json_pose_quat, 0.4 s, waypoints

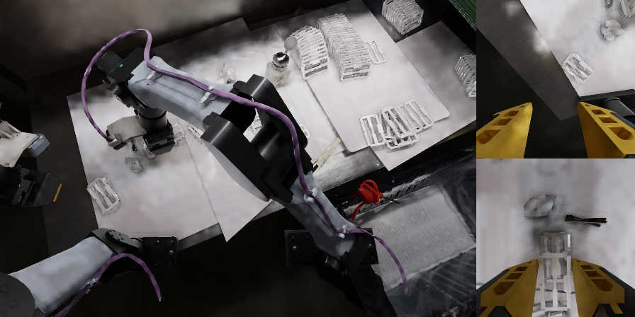R 270 193 40, -16 26 -95, 88 47 -2, 43. L 136 389 133, -1 0 -100, -18 -98 0, 60. Camera 55 -13 573, 29 -1 -96, -3 -100 0
{"right": {"position": [0.270, 0.193, 0.040], "rotation": [0.137, -0.509, -0.847, -0.073], "gripper": 0.043}, "left": {"position": [0.136, 0.389, 0.133], "rotation": [0.000, 0.996, -0.088, -0.005], "gripper": 0.060}}

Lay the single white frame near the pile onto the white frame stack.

{"right": {"position": [0.270, 0.201, 0.048], "rotation": [0.145, -0.501, -0.849, -0.084], "gripper": 0.037}, "left": {"position": [0.137, 0.390, 0.132], "rotation": [-0.001, 0.996, -0.089, -0.005]}}
